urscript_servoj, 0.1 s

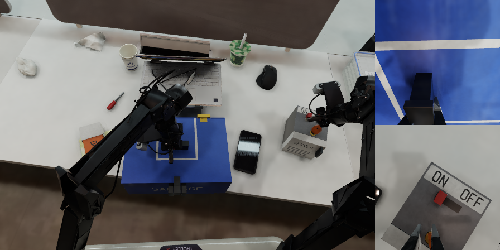R joints -26 106 100 -62 -15 -34, 406 -457 170, 44 7 -90, 17 -98 1, 10. L joints -39 125 128 -85 8 -129, 330 1 146, -1 -20 -98, 100 -1 0, 15. Camera 4 8 850, 49 -5 -87, -4 -100 4
servoj([-0.4598, 1.8532, 1.7407, -1.0745, -0.2684, -0.5867]) # right
rq_move(225) # right
servoj([-0.6797, 2.1803, 2.2278, -1.4894, 0.1319, -2.2518]) # left
rq_move(210) # left

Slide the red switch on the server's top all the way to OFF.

servoj([-0.4154, 1.8053, 1.6345, -0.8941, -0.1953, -0.3633]) # right
rq_move(228) # right
servoj([-0.6786, 2.1762, 2.2208, -1.4786, 0.1399, -2.2515]) # left
rq_move(255) # left
